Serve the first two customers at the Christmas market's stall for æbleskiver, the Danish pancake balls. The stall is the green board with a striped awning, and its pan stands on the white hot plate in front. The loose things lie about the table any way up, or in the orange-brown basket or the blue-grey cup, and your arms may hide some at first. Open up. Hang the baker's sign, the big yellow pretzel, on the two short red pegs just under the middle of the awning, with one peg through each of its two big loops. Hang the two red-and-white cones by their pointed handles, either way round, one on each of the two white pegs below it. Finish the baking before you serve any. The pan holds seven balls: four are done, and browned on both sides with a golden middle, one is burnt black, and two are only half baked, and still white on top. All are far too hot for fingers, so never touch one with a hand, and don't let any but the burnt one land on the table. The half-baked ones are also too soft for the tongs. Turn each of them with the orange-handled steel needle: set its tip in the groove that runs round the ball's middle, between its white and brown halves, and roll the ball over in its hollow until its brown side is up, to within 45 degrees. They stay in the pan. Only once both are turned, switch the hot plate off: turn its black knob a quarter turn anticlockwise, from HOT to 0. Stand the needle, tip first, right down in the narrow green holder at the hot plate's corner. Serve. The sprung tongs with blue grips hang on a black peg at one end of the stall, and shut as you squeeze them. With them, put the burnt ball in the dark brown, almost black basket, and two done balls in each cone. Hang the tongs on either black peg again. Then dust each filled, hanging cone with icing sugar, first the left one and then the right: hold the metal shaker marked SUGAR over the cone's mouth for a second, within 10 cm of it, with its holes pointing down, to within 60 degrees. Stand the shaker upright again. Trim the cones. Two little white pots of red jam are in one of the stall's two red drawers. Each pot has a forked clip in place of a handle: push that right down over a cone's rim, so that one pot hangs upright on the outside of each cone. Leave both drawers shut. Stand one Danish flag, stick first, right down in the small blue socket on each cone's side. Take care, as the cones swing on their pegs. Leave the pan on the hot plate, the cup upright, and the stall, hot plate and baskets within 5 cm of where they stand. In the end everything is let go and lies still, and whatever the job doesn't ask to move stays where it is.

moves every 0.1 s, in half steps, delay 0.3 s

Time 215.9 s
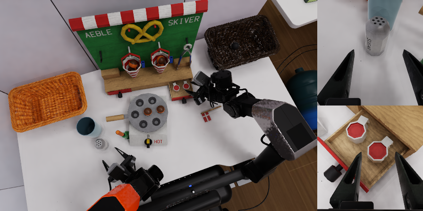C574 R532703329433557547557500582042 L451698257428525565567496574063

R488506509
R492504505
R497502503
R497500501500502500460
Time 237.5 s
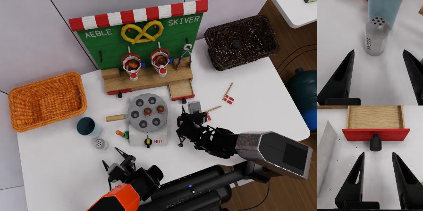C574 R529701306485550585598500518034 L451698256428525565567496574063

R496512511502500501500
R492522521
R496530524501500496500
R499522515
R500518511
R498516512
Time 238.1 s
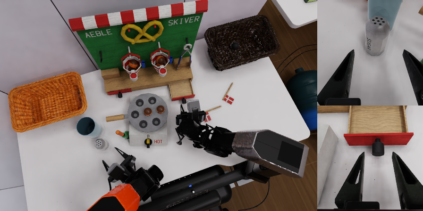C574 R527703309484548586598502518034 L451698256428525565567496574063

R499516515
R500514511
R500512511
R498510510
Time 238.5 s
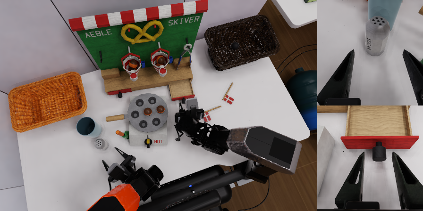C574 R527705312484548586598501518034 L451698256428525565567496574063

R500512513
R499508508
R501504504
hold
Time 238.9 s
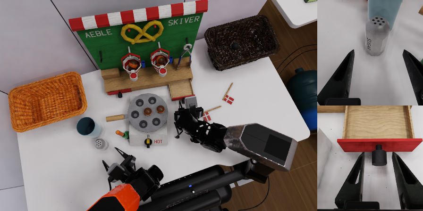C574 R527707314484549586598500518034 L451698256428525565567496574063

R499502502502500501477
R499500502502500501477
R502502501501500498488
R499502497498498499494
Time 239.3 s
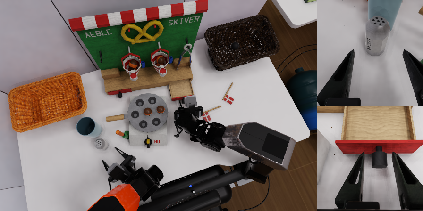C574 R527708314485549586598500517034 L451698256428525565567496574063

R499502497498498499494
R499502497498498499494
R499504497499498497504
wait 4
R496502522
R492502546
R488502557499502502500
R490502552
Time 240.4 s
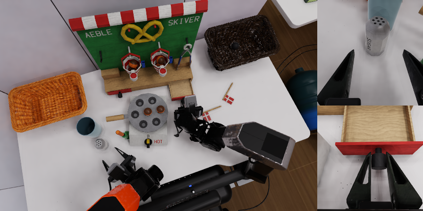C574 R527708315485548587599500517018 L451698256428525565567496574063

R491500537
R493500531
R494500528
R493500525
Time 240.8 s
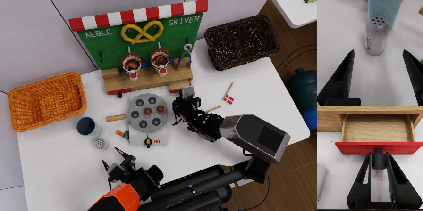C574 R525708325485548586598500517018 L451698256428525565567496574063

R494500521
R496500518
R496500511
R496500511
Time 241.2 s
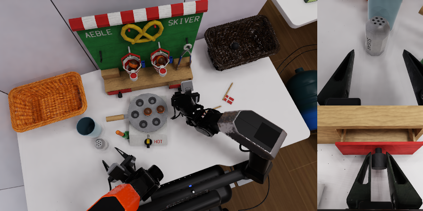C574 R524708330485549586599500517018 L451698256428525565567496574063

R497500514
R496500516
R496500511
R496500505
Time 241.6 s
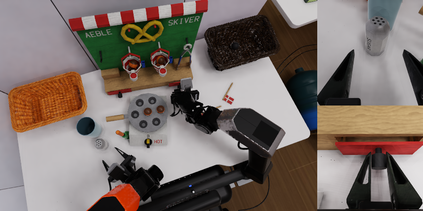C574 R524708332485549586599500517018 L451698256428525565567496574063

R497500503
R497500503
R497500503
R497500503
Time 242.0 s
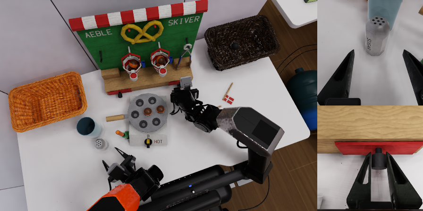C574 R523708334485549586599500517018 L451698256428525565567496574063

R497500503
R497500503
R497500503
R497500503501500503516
R497500503501500503516
R499500502502500501510
R501496503
R501496503
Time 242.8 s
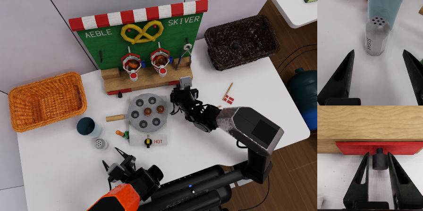C574 R523708334485549586598500518027 L451698256428525565567496574063

R501496503
R504490489
R506482477
R511476464499496496500
R512466455499492491500
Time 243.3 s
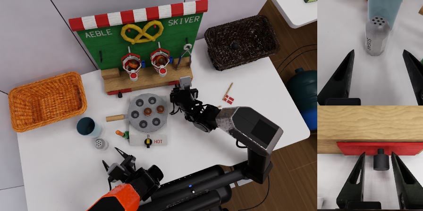C574 R523708334484549586598500518032 L451698256428525565567496574063

R518470462494480475500
R518476468490470462500
R523478477489466460500
R528478482487464459500
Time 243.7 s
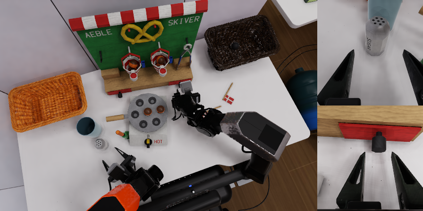C574 R525707326484553583597491524032 L451698256428525565567496574063

R533478484485464460492
R535476485485464460492
R539474487484464462495
R541474487481462463500
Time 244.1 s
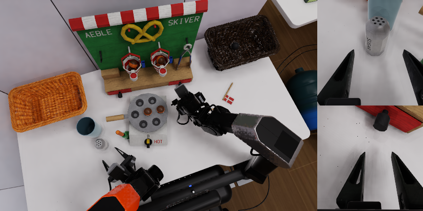C574 R530706320483567572579466551031 L451698256428525565567496574063

R545474487478462467500
R547474487476462468500
R548474485475460470500
R546476485472458473500
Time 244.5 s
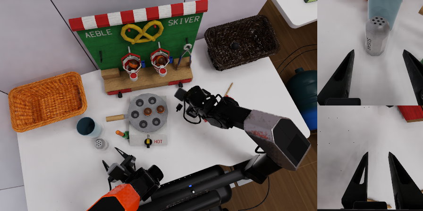C574 R536704317485580558551456574025 L451698256428525565567496574063

R547482483469458474500
R545486482468458476500
R539492480467456479500
R537494480466456483500
